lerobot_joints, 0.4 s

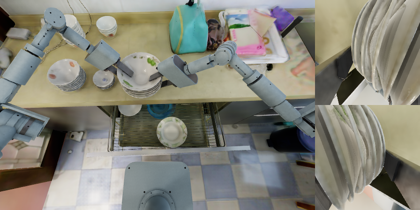R joints -11 71 39 -88 66 66 60, 643 2 87, 16 66 -73, -18 -71 -68, 55. L joints -1 79 -48 -61 -82 90 -20, 679 145 88, -18 -66 -73, -18 -71 68, 54. Base. Head 0 68. Camera 305 0 642, 37 0 -93, 0 -100 0
{"right_j1.pos": -11.4, "right_j2.pos": 71.3, "right_j3.pos": 39.1, "right_j4.pos": -87.6, "right_j5.pos": 65.8, "right_j6.pos": 65.5, "right_j7.pos": 59.9, "right_grip.pos": 62, "left_j1.pos": -1.5, "left_j2.pos": 79.4, "left_j3.pos": -48.0, "left_j4.pos": -60.9, "left_j5.pos": -82.0, "left_j6.pos": 89.7, "left_j7.pos": -20.3, "left_grip.pos": 61, "forward.pos": 0.0, "left.pos": 0.0, "turn_left.pos": 0.0, "pan.pos": 0.0, "tilt.pos": 68.1}

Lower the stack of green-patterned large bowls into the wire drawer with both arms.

{"right_j1.pos": -11.9, "right_j2.pos": 68.9, "right_j3.pos": 39.2, "right_j4.pos": -89.6, "right_j5.pos": 68.6, "right_j6.pos": 66.6, "right_j7.pos": 57.4, "right_grip.pos": 54, "left_j1.pos": 2.0, "left_j2.pos": 78.5, "left_j3.pos": -48.2, "left_j4.pos": -68.2, "left_j5.pos": -80.3, "left_j6.pos": 87.7, "left_j7.pos": -26.4, "left_grip.pos": 53, "forward.pos": 0.0, "left.pos": 0.0, "turn_left.pos": 0.0, "pan.pos": 0.0, "tilt.pos": 68.1}
